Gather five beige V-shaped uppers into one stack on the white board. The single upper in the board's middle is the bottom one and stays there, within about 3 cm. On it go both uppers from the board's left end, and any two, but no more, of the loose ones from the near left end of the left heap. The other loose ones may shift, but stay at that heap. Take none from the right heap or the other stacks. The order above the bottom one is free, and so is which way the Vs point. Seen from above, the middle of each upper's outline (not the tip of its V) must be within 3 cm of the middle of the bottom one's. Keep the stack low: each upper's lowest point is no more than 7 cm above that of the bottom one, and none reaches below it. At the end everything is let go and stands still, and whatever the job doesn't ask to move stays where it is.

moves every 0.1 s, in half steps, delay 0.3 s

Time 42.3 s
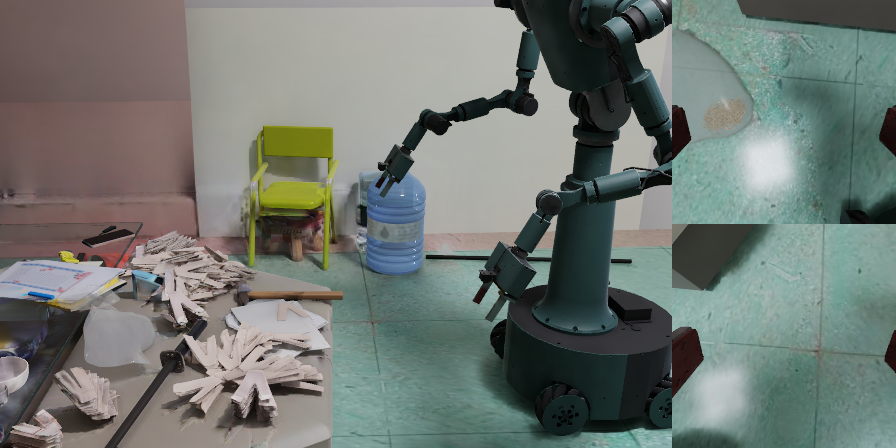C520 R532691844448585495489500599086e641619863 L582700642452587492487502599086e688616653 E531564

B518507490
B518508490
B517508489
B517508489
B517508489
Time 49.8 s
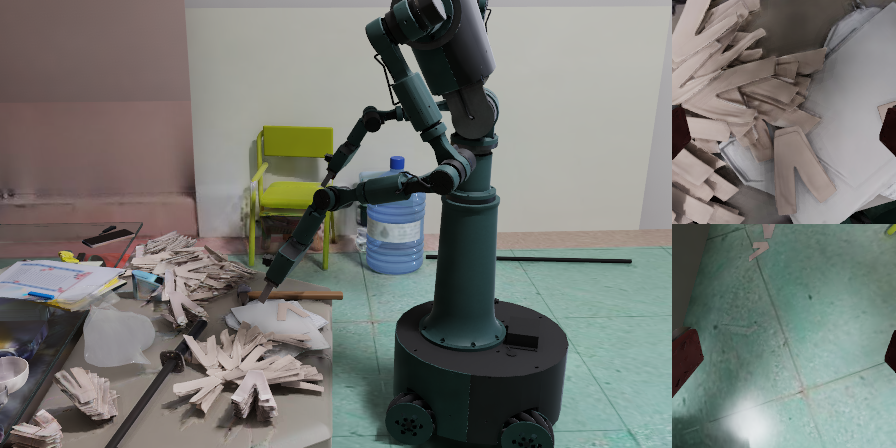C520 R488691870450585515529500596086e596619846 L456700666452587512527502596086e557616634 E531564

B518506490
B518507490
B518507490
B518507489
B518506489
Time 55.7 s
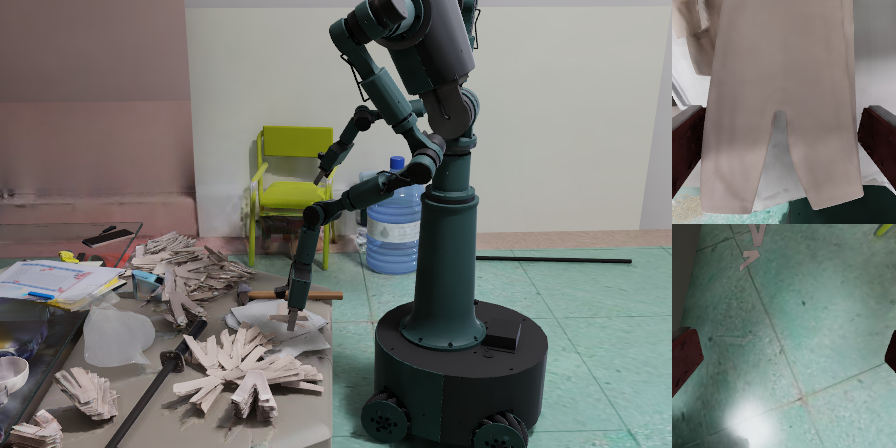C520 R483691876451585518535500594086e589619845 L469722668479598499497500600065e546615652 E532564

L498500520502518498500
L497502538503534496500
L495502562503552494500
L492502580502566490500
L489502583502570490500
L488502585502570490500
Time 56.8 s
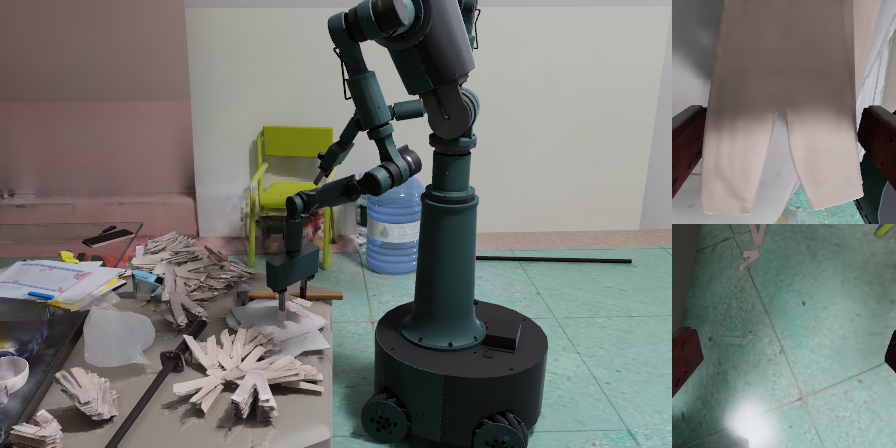C520 R483691876451585518535500594086e589619845 L469723698498599511574494567065e522620646 E532564

L490536519500510500500
L497530506
L498520502
L498510502500500500521
L498502502500500500521
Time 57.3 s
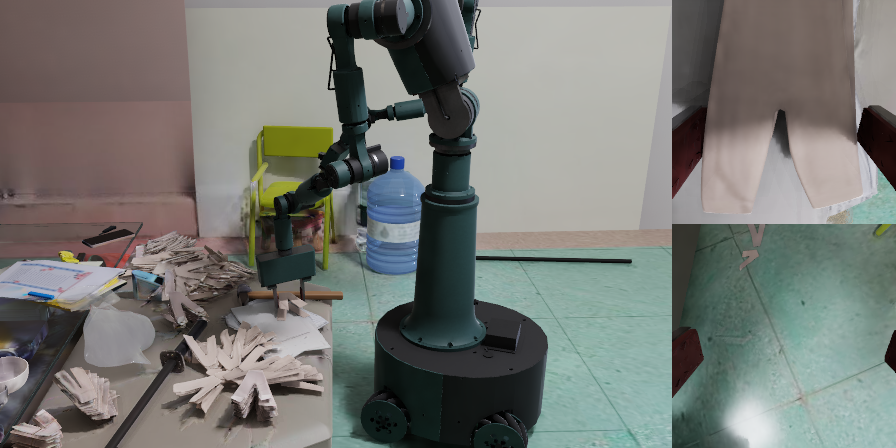C520 R483691876451585518535500594086e589619845 L467730710506600507593492535065e504620656 E532564

L500500502500500500509
hold
hold
hold
hold
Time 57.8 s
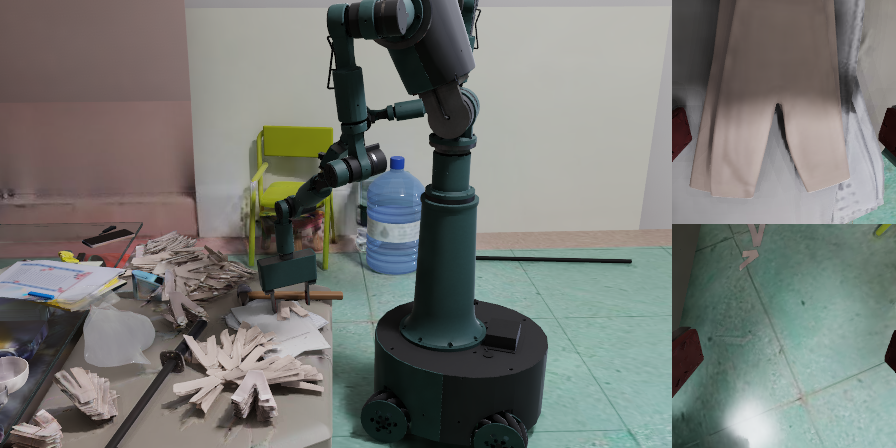C520 R483691876451585518535500594086e589619845 L467732710506600507593492535085e503620657 E532564

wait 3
L500482500
L500462500
L502452466500484500500
L501446439502468502500
L507466402500452502500
L508484377500440502500
L509488372500438502500
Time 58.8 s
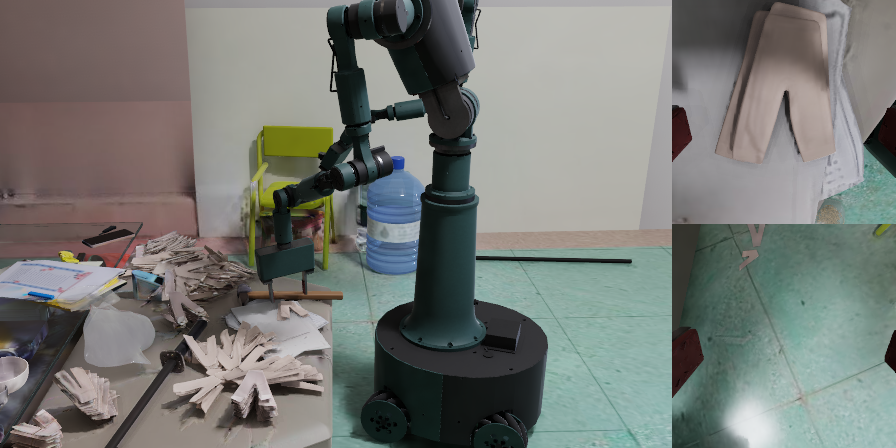C520 R483691876451585518535500594086e589619845 L465723708504599509590492543085e508620652 E532564

L508488374497436504500
L508488374497436504500
L506486375497438504500
L506486375497436504500
L507486373498436502500
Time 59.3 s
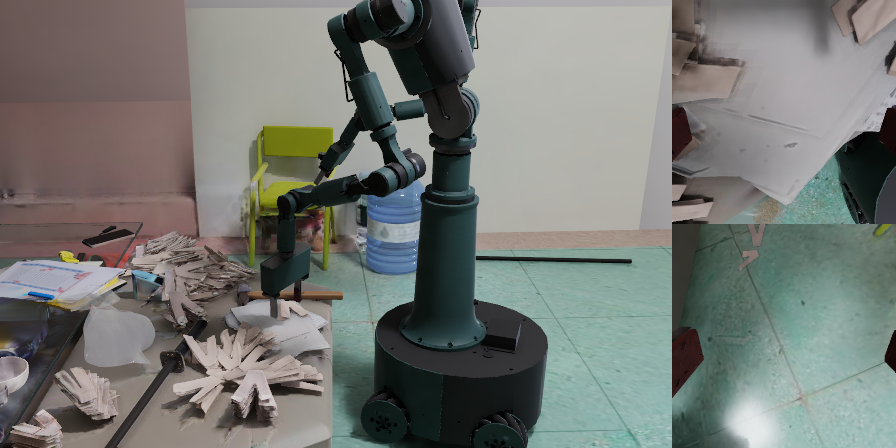C520 R483691876451585518535500594086e589619845 L466717676496600509552495586085e528618636 E532564

L506486375498436502500
L504486375495436503500
L504486387496442501500
L502488401496448501500
L500492431498464502500
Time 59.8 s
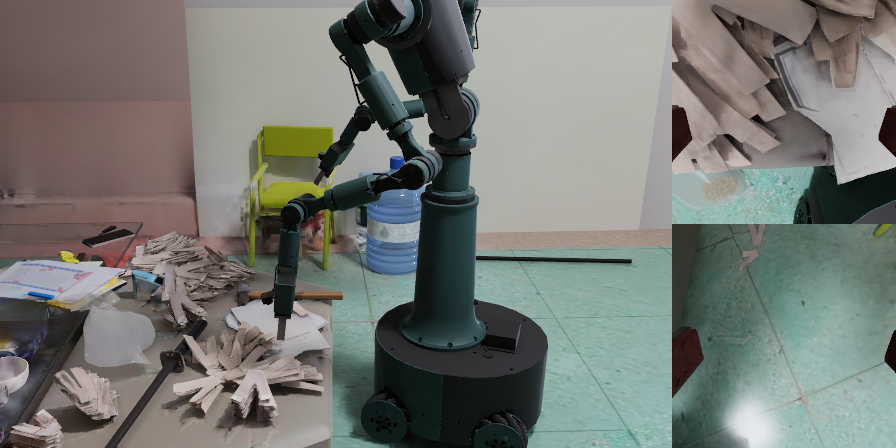C520 R483691876451585518535500594086e589619845 L466713641489599501493498600085e541613631 E532564

L502494458500478500500
L502498480500490500500
L501500496
hold
hold
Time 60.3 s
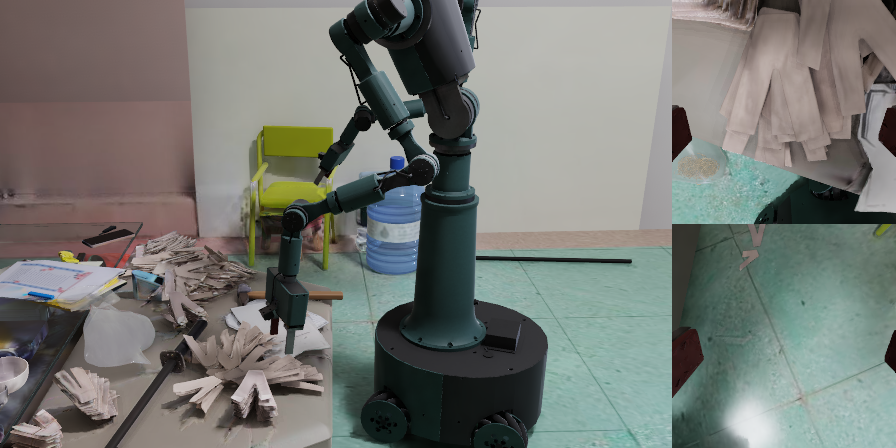C520 R483691876451585518535500594086e589619845 L467711622489599496458499591085e543612631 E532564

L500516498503500492500
L499532496509502483500
L493546493514504478500
L493558493517504475500
L492546497509502485500
L496536497
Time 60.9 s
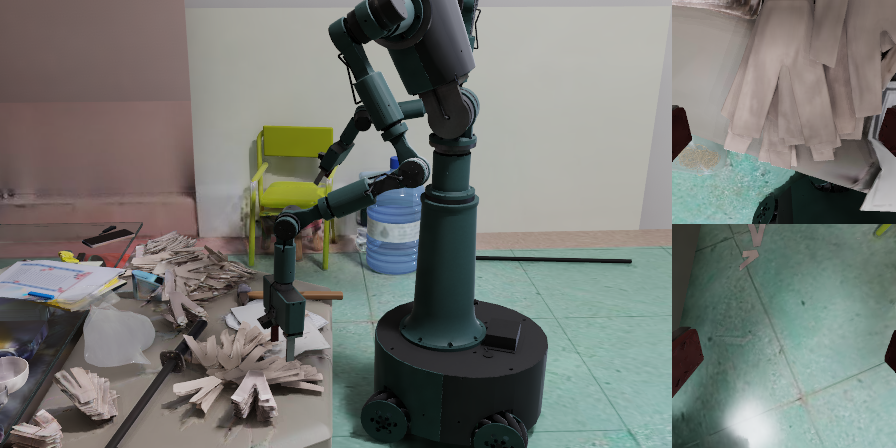C520 R483691876451585518535500594086e589619845 L468716620498600500458499591085e537613628 E532564

L500524502
L500514502
L500506500
hold
hold
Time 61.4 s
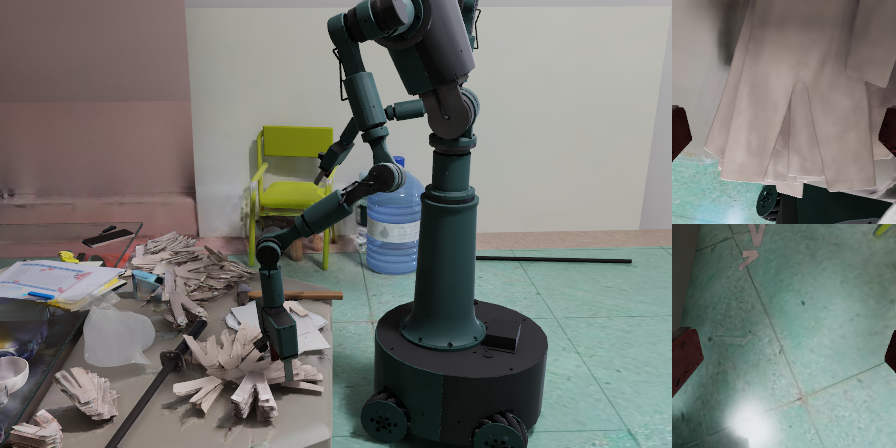C520 R483691876451585518535500594086e589619845 L467726619507600505459498591085e524614625 E532564

hold
L499502504
L499504506
L499502504502500498495
L498500502500500498495
L500502502500498500489
L500500500500498500489
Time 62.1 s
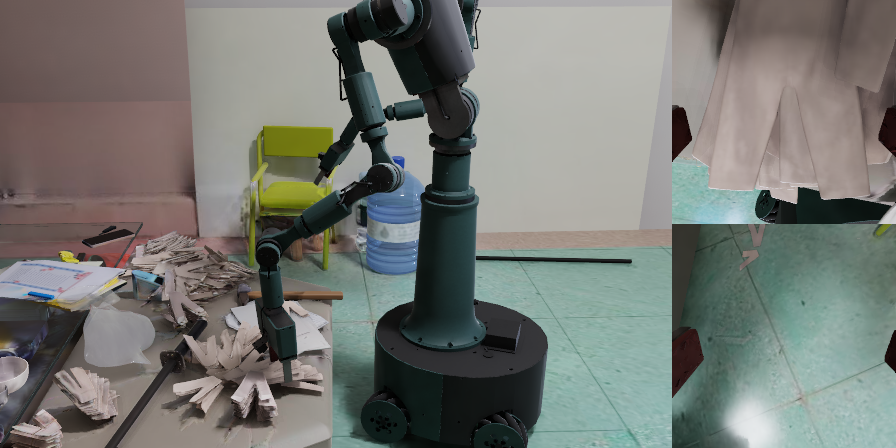C520 R483691876451585518535500594086e589619845 L467727620507600506459497591084e523614625 E532564

L502500498500500500489
L500500498500500500489
L500500500500500500489
L500500500500500500489
L500500500500500500495
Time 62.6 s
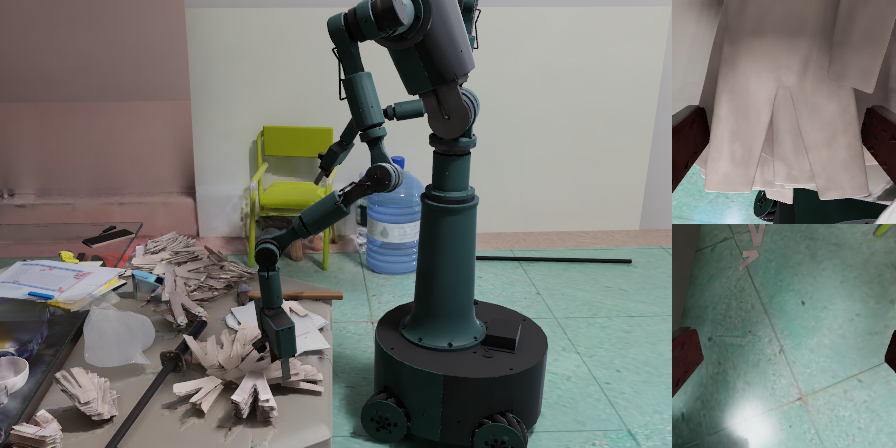C520 R483691876451585518535500594086e589619845 L467727621507600506459497591067e522614625 E532564

L500500500500500500495
L507494497500500500495
L511490496500500500505
L521490494
L530490489
